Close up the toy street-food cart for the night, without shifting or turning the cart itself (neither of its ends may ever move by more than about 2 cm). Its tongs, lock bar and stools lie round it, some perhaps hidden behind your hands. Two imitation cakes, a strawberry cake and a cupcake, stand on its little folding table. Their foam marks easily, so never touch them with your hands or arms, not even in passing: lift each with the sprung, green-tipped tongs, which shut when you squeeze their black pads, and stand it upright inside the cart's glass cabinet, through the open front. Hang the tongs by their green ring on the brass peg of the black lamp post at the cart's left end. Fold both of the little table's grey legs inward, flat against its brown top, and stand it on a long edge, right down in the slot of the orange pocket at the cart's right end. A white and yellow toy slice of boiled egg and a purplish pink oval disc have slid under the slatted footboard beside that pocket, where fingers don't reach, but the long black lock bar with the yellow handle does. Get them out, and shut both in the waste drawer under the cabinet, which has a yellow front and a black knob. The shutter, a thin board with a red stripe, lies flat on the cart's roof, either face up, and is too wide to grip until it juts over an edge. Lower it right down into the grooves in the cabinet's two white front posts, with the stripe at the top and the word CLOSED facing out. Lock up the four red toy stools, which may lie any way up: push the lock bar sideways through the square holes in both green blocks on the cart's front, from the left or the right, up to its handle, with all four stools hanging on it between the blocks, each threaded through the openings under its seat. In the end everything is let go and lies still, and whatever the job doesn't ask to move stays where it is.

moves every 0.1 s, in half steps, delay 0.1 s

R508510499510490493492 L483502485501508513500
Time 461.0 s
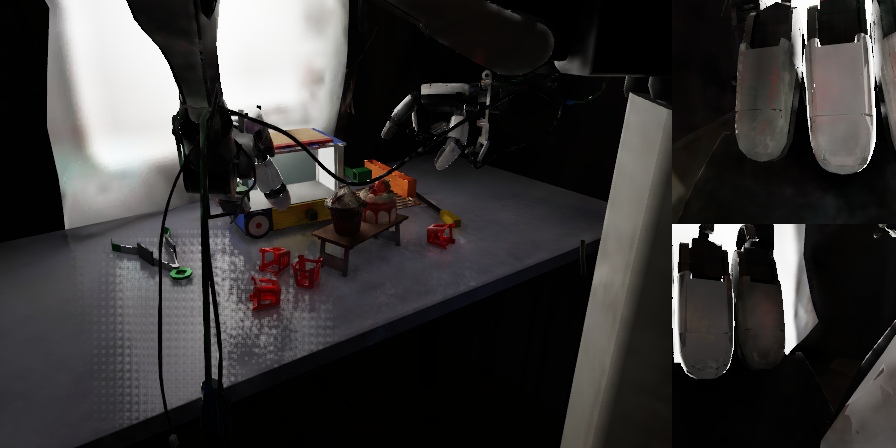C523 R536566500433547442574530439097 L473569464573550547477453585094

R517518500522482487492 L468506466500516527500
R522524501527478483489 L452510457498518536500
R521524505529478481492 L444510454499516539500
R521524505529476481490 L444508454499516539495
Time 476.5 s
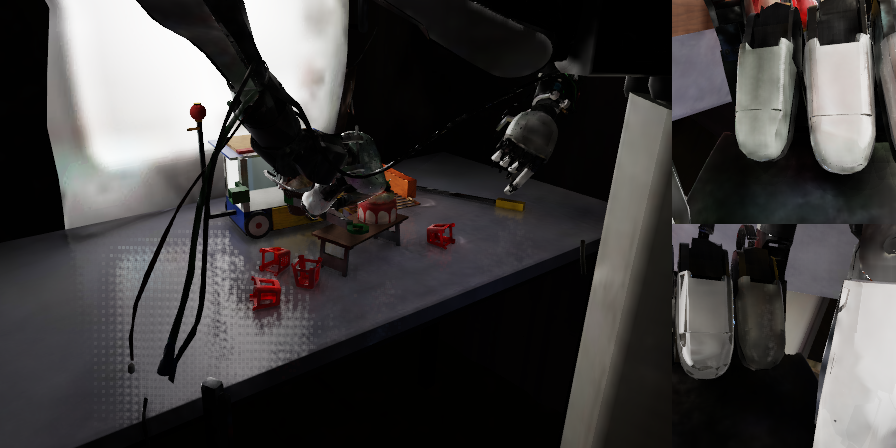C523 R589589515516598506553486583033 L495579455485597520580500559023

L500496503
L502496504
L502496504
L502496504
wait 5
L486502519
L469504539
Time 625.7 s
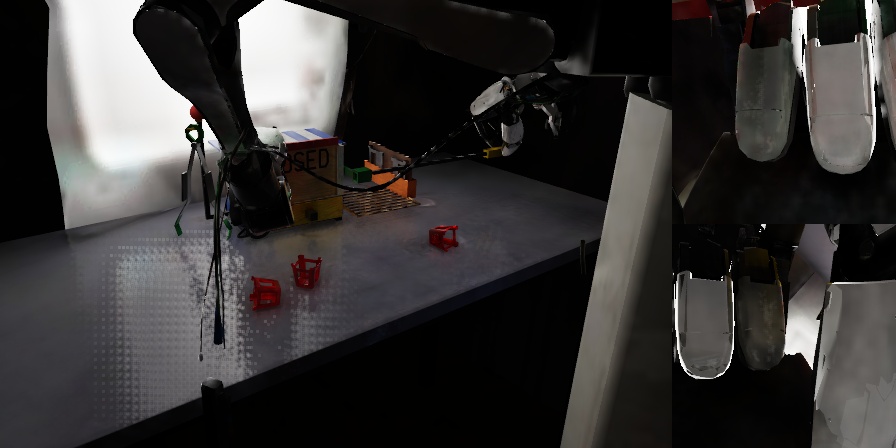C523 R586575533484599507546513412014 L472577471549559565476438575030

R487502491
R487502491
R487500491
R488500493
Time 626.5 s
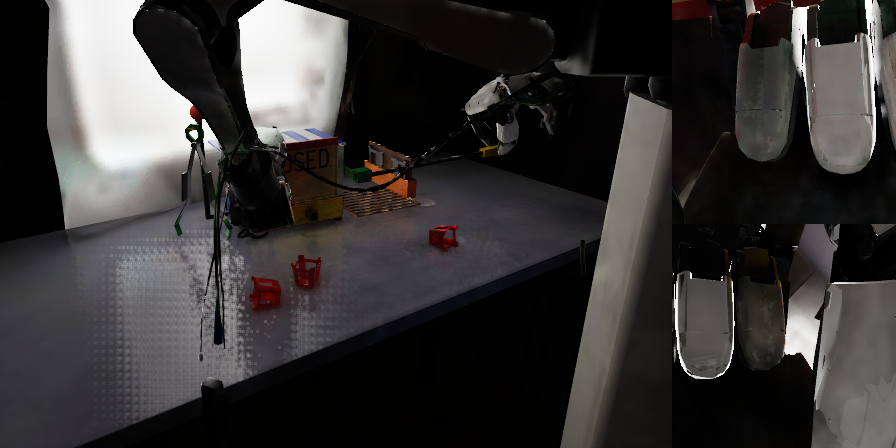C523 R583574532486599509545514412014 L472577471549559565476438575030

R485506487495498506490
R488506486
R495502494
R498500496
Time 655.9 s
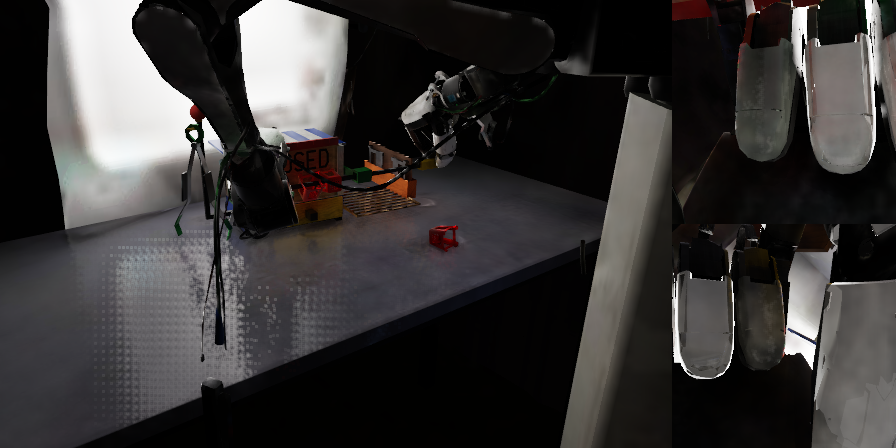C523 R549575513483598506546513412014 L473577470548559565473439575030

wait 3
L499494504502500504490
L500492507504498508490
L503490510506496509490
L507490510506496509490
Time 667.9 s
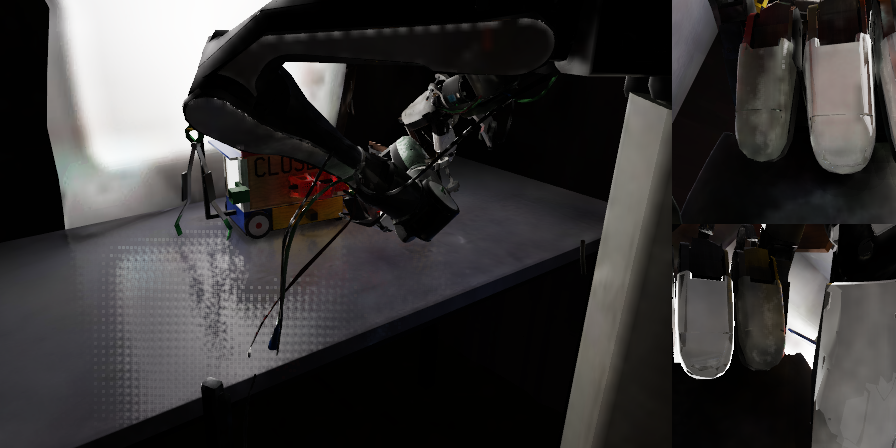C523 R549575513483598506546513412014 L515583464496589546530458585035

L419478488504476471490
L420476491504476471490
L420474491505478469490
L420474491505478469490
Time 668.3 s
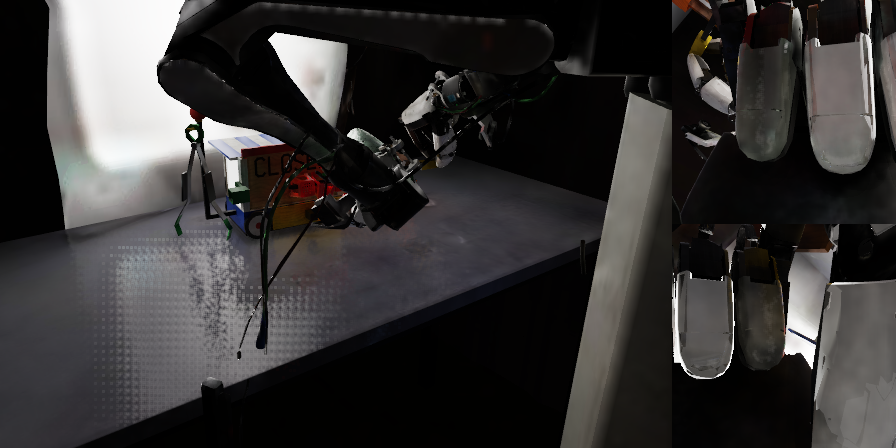C523 R549575513483598506546513412014 L503581462512587547506452588035

L417474488506476472490
L418476490506476472490
L422476492504478471490
L420478494504478471490
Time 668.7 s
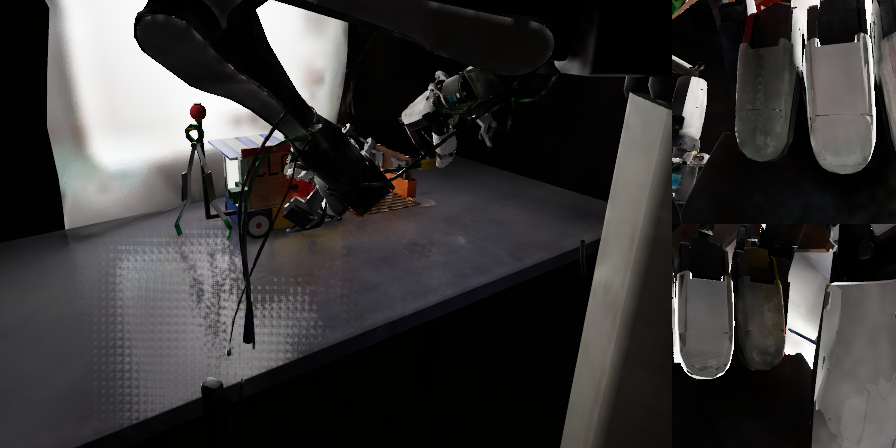C523 R549575513483598506546513412014 L491578460526581552480451585035

L428482504503482480490
L432486515502486487490
L452492529502492494490
L465496534
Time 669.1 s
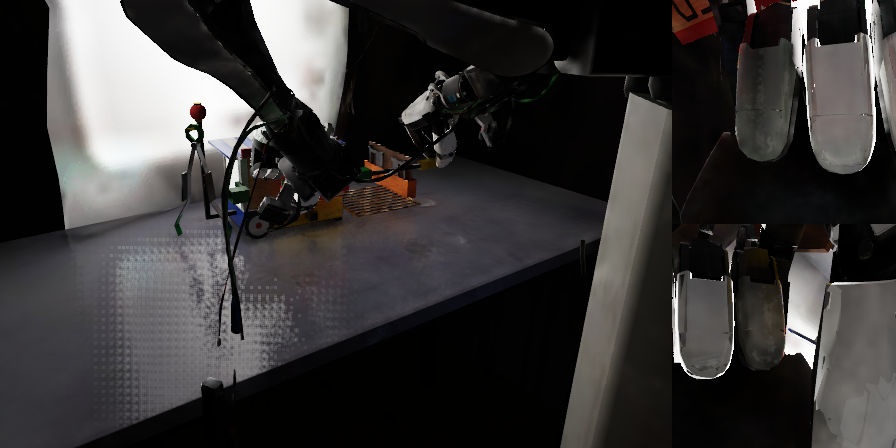C523 R549575513483598506546513412014 L480576461533576556464455582035

L476500532
L487502528
L491504523
L495502521
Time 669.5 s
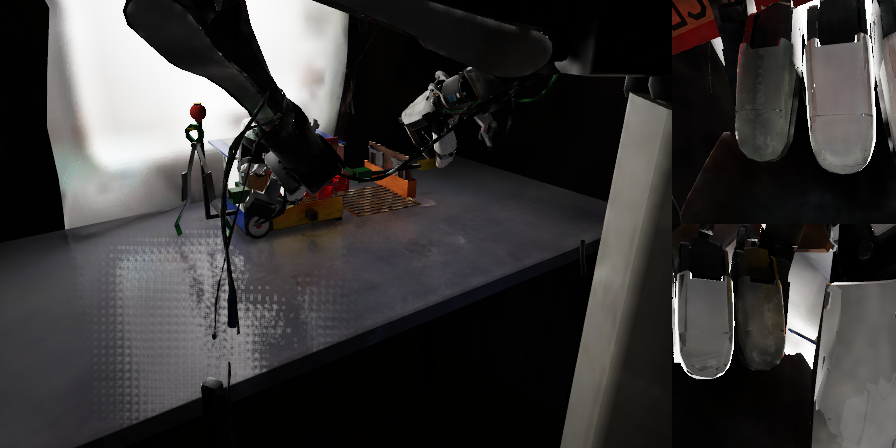C523 R549575513483598506546513412014 L475576466532576557464454581035

L494502518
L494502518
L494502518
L495502516
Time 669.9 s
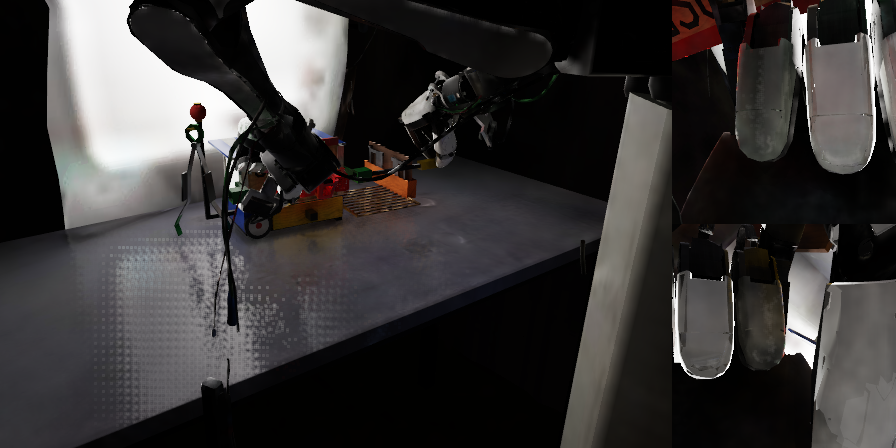C523 R549575513483598506546513412014 L473576469532576557464454581035

L498500509
L501500506
hold
hold
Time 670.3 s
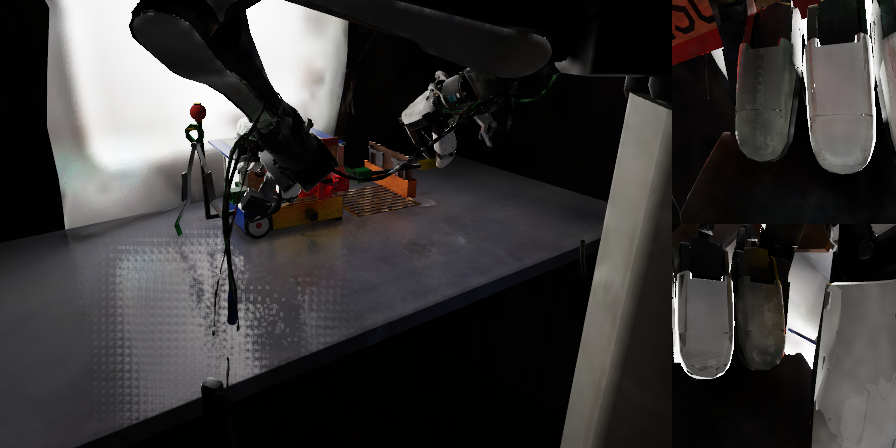C523 R549575513483598506546513412014 L473576471532576557464454581035

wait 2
R500502497 L499496504500498503490
R496502495 L498492506
R495502494 L501490508502496504490
R493502492500502500491 L501488508502494504490
R485502489 L505494506
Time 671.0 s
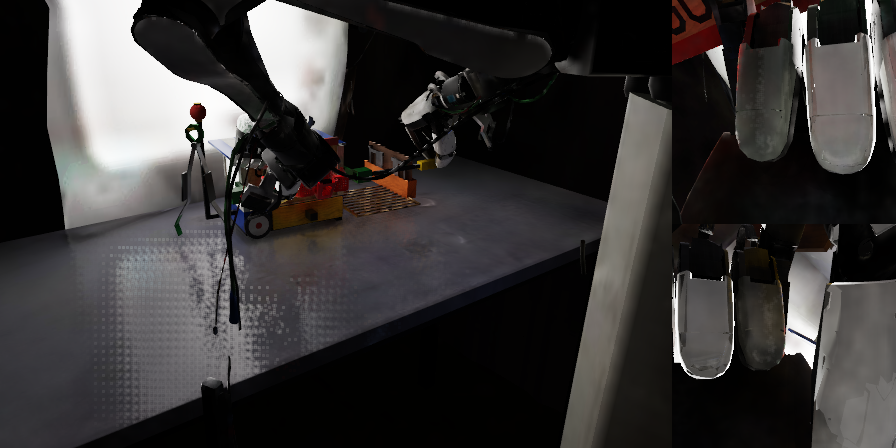C523 R548575513483598506545513412014 L472575471528577558463453580035

R477502488 L506496505
R472502484 L506498502
R472502484
R472500484
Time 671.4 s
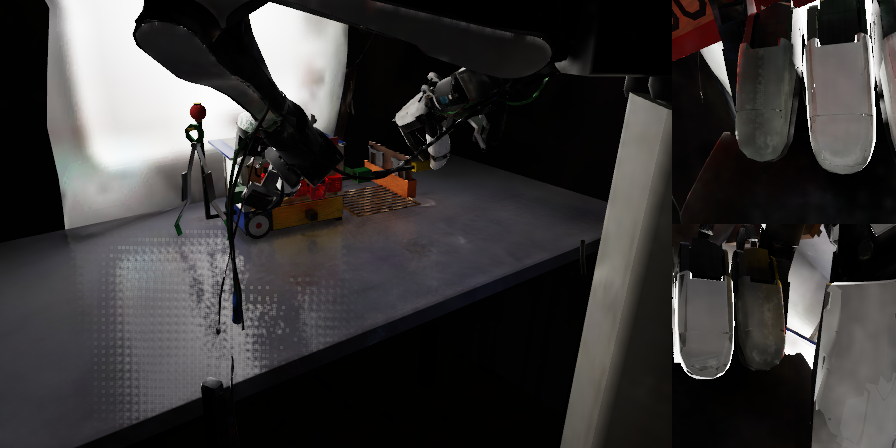C523 R545575511483598506545513412014 L472575472527576559462453579035

R472500484
R470500483
R470500483
R469500485
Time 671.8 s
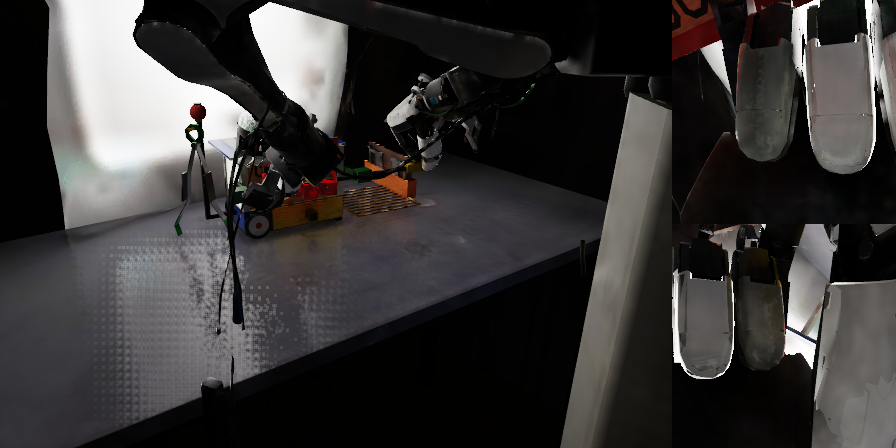C523 R541575509484598507545513411014 L472575472527576559462453579035

R471500486
R475500487
R475500487
R475500487
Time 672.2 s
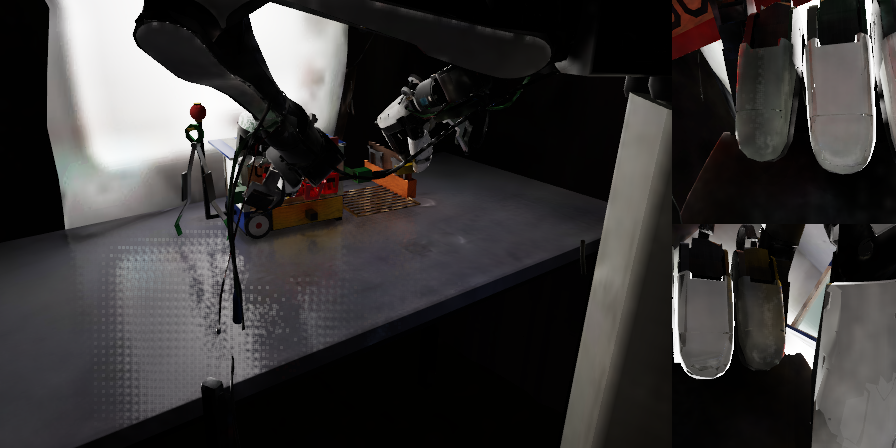C523 R536576507484598506545513412014 L472574472527576559462453579035

R475500487
R477500488
R478500489
R483500490
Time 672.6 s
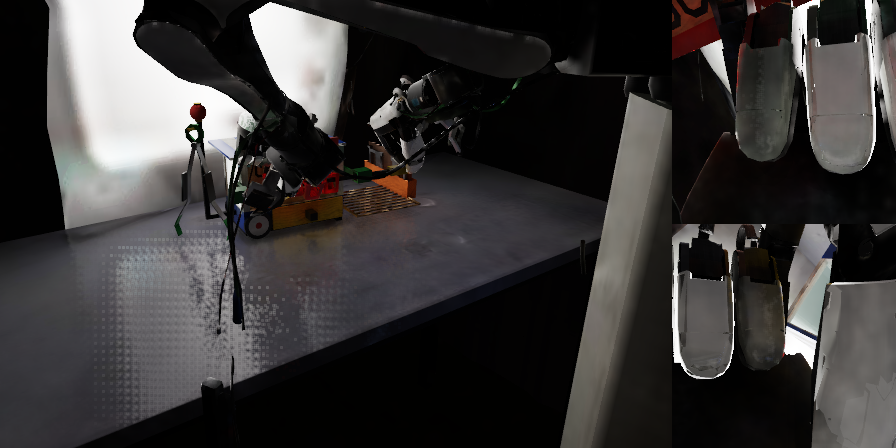C523 R533576505484598506545513412014 L472574472527576559462452579035

R483500490
R483498490
R480500490
R483500493
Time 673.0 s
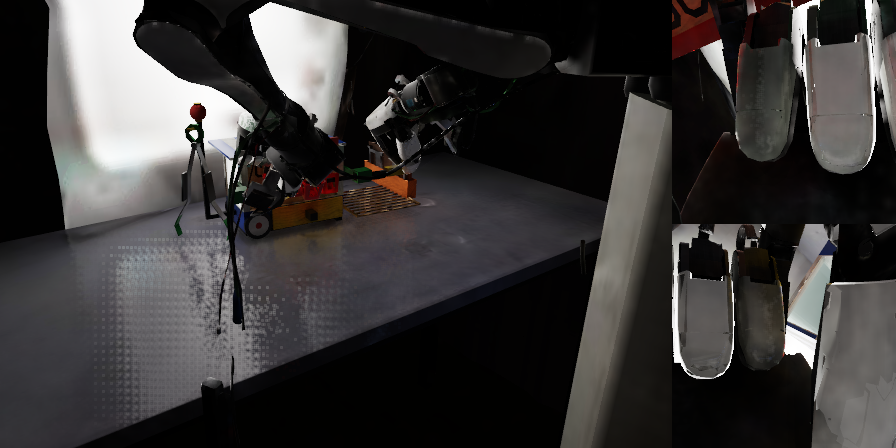C523 R531575504485599507544513411014 L472574472527576559462452579035

R488500493
R489500495
R489500495
R489500495
R489500495
R489500495
R491500496
R486500492
R480500490
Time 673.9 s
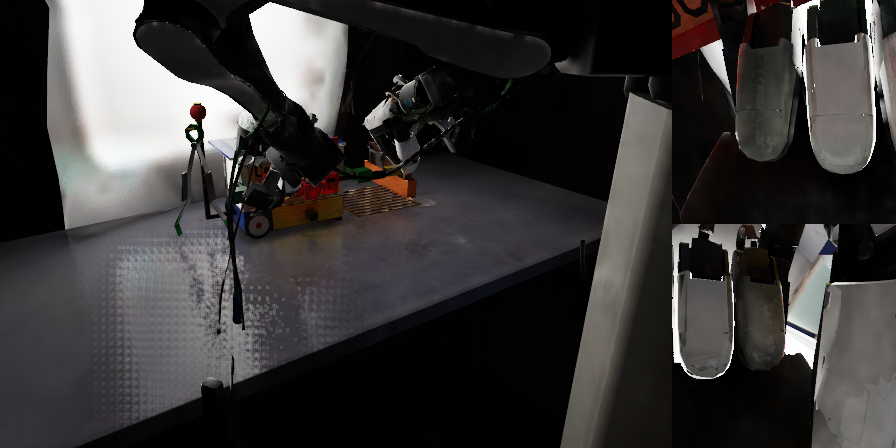C523 R531575504485599508544513411014 L472574472527576559462452579035

R478500489
R477500488
R475500487
R477500488
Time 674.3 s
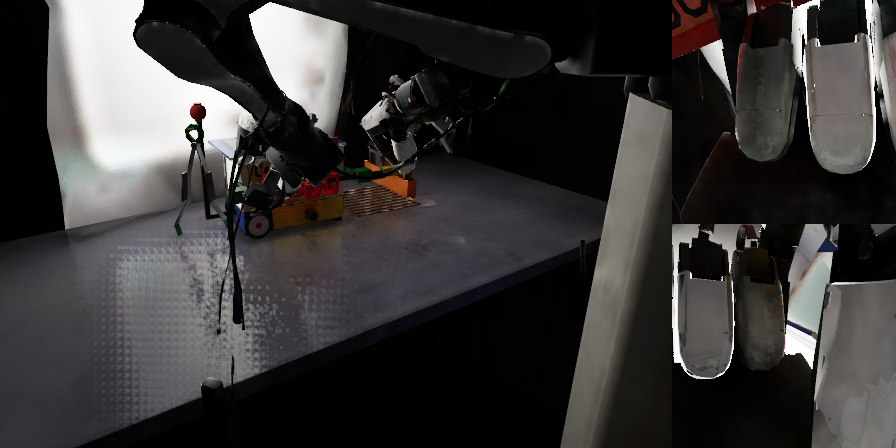C523 R529575503486599508543513411014 L472574472527576559462452579035

R475500487
R475500487
R475500487
R475500487
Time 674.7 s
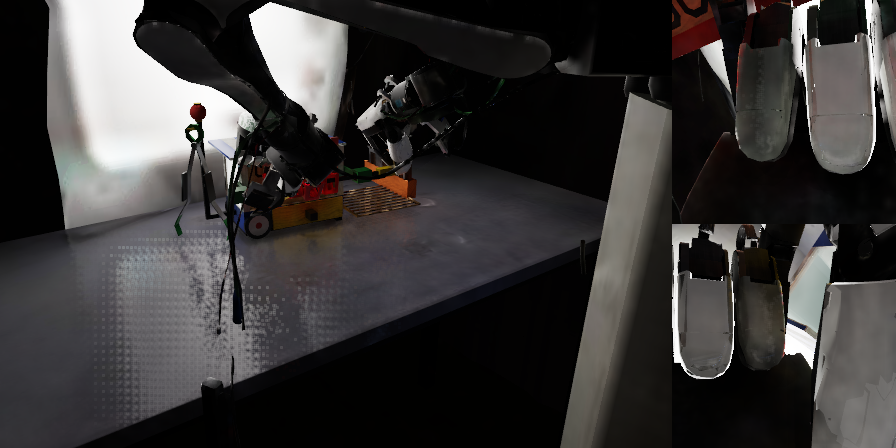C523 R527575502486599508543513411014 L472574472527576559462452579035

R472500487
R477500488
R477502488
R472502487498496503491
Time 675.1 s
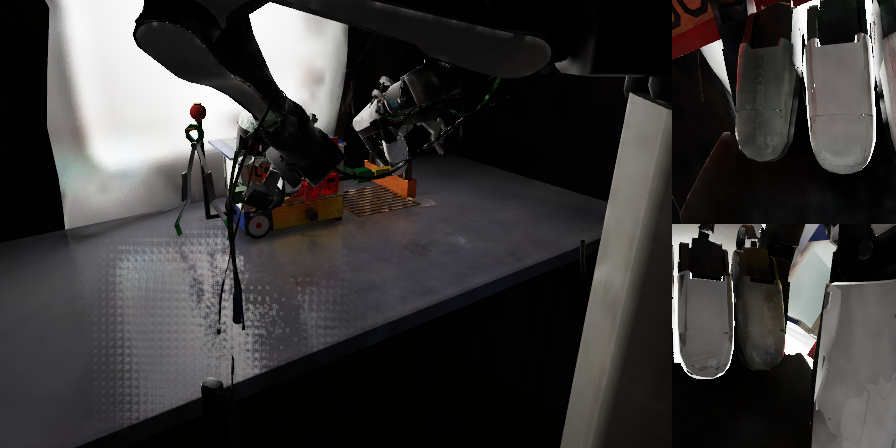C523 R525575501486599508543513410014 L472574472527576559462452579035

R474502488498496503491
R478500489496494505491
R480502490498494506491
R482502491498494506491
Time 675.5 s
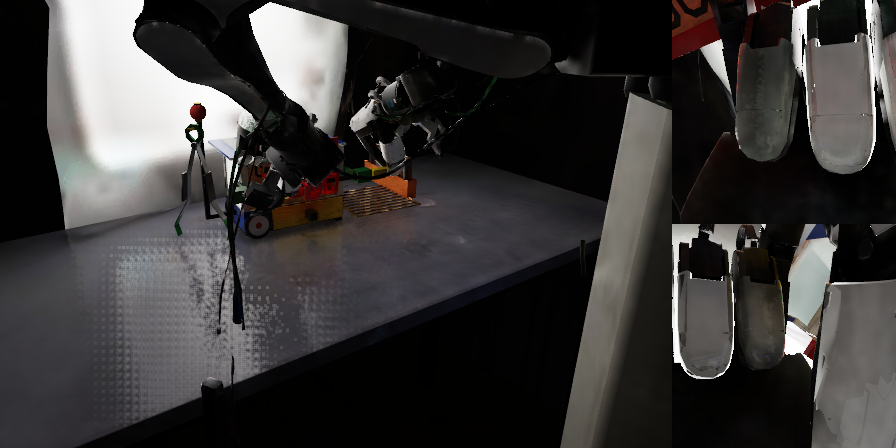C523 R524575500486599508542513410014 L472574472527576559462452579035

R482502491498494506491
R482502491498494506491
R482500491498494506491
R482500491498494506491
R482502491499494504491
R483500490499494504491
R483498490496494505491
R485498489498494503491
R487496488498494503491
R492498491
